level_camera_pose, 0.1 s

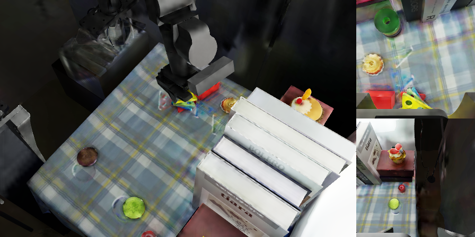R -229 446 166, 61 65 -45, -60 1 -80, 73. L 8 625 435, 22 94 -27, -78 0 -63, 42. Camera 678, 0 86 51, 100 0 0
R443612291561565455440501420073 L502656359522594473422500437042

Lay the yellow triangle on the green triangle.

L502657359522594474422501437031
